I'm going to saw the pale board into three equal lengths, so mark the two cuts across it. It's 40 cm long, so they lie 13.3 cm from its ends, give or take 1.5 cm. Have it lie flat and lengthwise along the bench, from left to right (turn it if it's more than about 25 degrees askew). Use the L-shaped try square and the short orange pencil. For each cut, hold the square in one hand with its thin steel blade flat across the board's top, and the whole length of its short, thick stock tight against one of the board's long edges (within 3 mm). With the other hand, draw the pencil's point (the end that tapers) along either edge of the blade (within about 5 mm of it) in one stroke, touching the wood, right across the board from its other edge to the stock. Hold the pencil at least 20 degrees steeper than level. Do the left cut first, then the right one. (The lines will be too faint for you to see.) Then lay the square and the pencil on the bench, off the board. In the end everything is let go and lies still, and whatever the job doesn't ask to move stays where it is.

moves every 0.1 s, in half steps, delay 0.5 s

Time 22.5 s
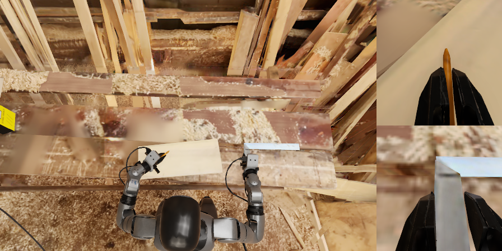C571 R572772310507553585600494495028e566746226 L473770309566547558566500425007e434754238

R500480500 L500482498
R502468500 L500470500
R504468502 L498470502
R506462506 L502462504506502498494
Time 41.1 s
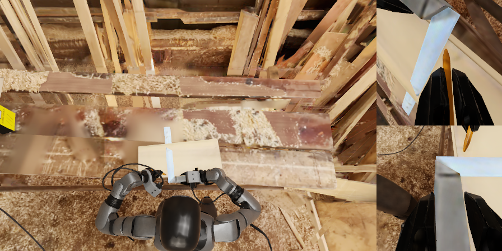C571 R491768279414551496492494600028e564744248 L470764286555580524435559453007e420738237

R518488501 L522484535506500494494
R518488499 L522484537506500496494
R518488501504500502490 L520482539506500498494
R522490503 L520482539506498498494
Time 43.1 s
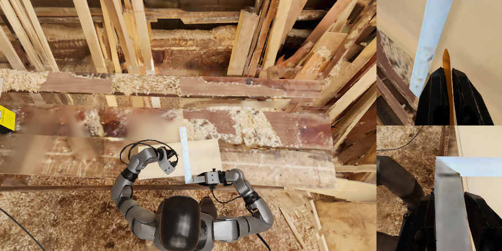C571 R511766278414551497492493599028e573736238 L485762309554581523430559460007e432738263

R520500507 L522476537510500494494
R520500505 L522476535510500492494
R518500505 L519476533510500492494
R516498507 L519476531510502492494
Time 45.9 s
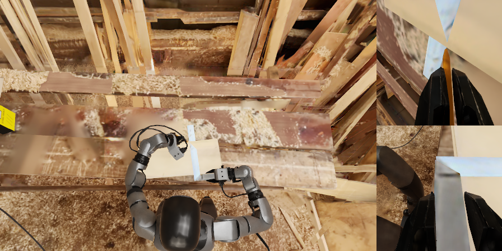C571 R521769281413549496491494599028e573736239 L496762325556579525428561467007e446733276

hold
hold
hold
hold
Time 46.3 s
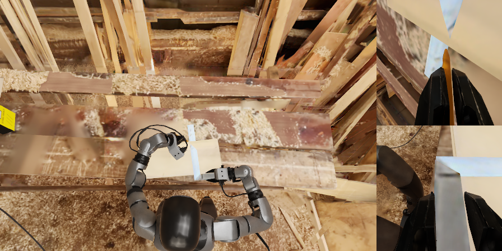C571 R521769282413550496492494599028e573736239 L496762325557579525429562467007e446733276

hold
hold
hold
L502504500
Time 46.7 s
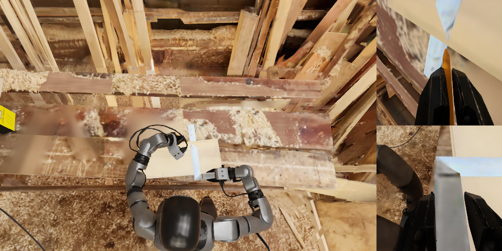C571 R521769282414550496492494599028e573736239 L496762325557578525429562467007e446733276

L502508502
L506516502
L508524500
L508528500
L504530498
L502526494
L501520488
L505512478
L505508472
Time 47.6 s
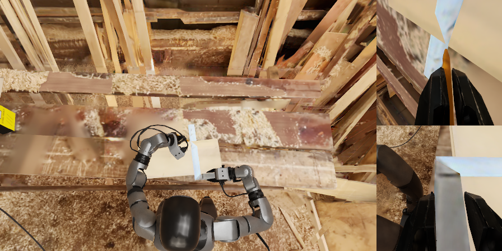C571 R521769282414550496492494599028e573736239 L497763326558578526430563467007e446733276

L503506466
L504506462
L505506466
L505506466
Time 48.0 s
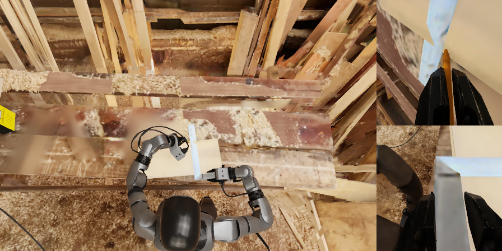C571 R521768282414550496492494599028e573736239 L498766325558578525430563467007e446735275

L503506466
L503506466
L503506466
L502506464
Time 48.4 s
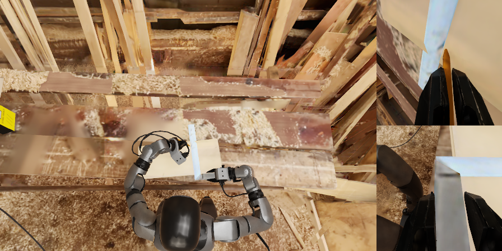C571 R521768282413550496492494599028e573736239 L498766320557578526430563468007e444738272

L503506466
L503506466
L503506466
L501506470
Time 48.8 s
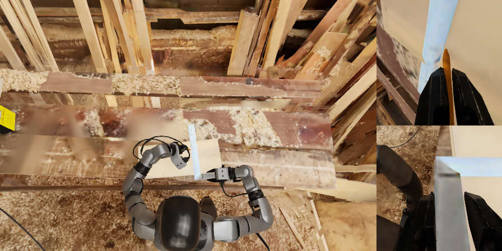C571 R521768282413550496492494599028e573736239 L499766315558578526429563468007e442740269

L501506470
L499506468
L499504470
L499504470
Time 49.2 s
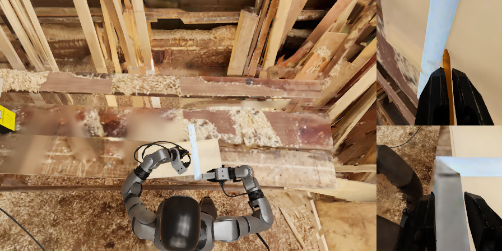C571 R521768282413550496492494599028e573736239 L500766309558578525429563468007e440743266

L501504470
L501506470
L501504472
L499504474
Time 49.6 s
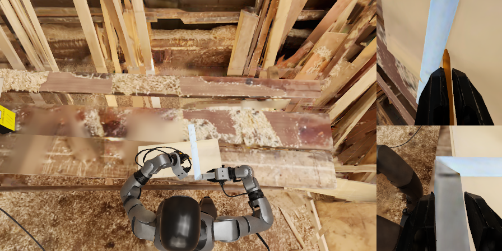C571 R521768282413550496492494599028e573736239 L500766303558578525430563468007e439745264

L499506476
L499506478
L499506480
L499508480
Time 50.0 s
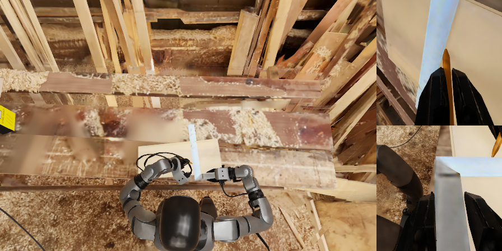C571 R521768282413550496492494599028e573736239 L501766298558578524430563468007e438746261

L499508480
L499508480e492498494
L501508482e492496496
L501508482
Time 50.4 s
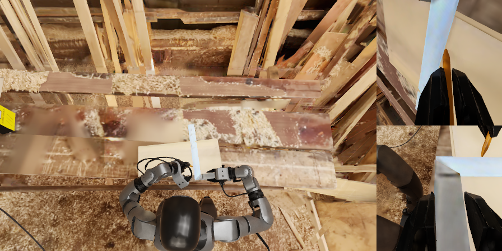C571 R521768282413550496492494599028e573736239 L501766295558577525430563468007e437748259

L503506486
L499508488
L499508486
L499508486
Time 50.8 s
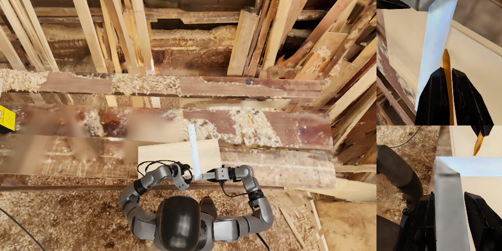C571 R521768282413550496492494599028e573736239 L501766292558578525429563468007e437748258

L499508486
L499510484
L499510484e494496496
L499508484e494496498
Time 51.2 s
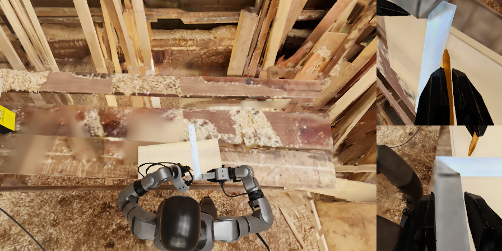C571 R521768282413550496492494599028e573736239 L502766290558578525429563468007e436748258

L501506486500498502494
L503506484
L501508488
L500508490
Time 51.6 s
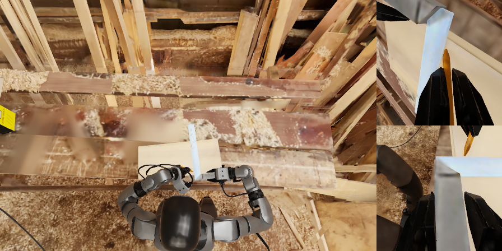C571 R521768282413550496492494599028e573736239 L502766289558578525429563468007e436748257

L500508492
L500508494
L500508494
L500508494
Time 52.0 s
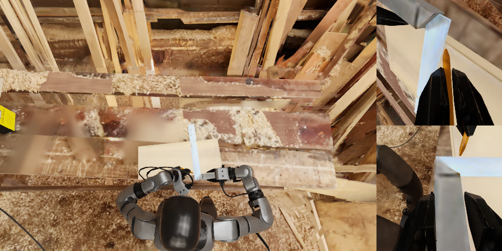C571 R521768282413550496492494599028e573736239 L502766287557578526429563468007e435747257

L500506496
L500504496
L500504496
L500504496
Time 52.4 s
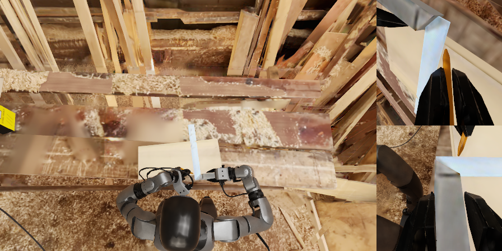C571 R521768282413550496492494599028e573736239 L502766287557578526429563468007e435748256

L500504496
L500504496
L500504496
L500504498
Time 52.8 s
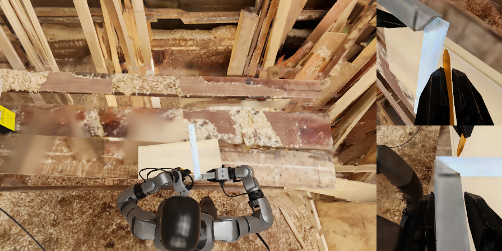C571 R521768282413550496492494599028e573736239 L502766287557578527429563468007e435748256

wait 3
L500500498
L500498500
L494488500
R500500498 L488478503498498500494
R500494494 L480472505496494496494
R502488492 L478468511498490490494
R502482494500502500490 L477466513497488488494
R504478498500506500490 L475470513497484486494e471480487
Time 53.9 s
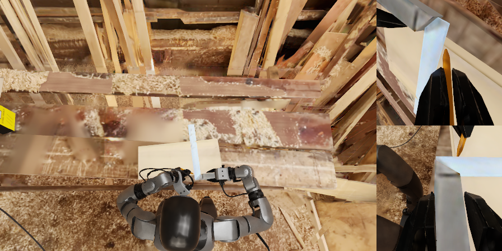C571 R521768282413550496492494599028e573736239 L502766287557578527429563467007e435748256

R508476502500510500490 L473472515497482484494e469480481
R512476503500512502490 L473476515495480482494
R510480506500510502490 L481474515497484484494
R515482511500514502490 L479476517499484484494
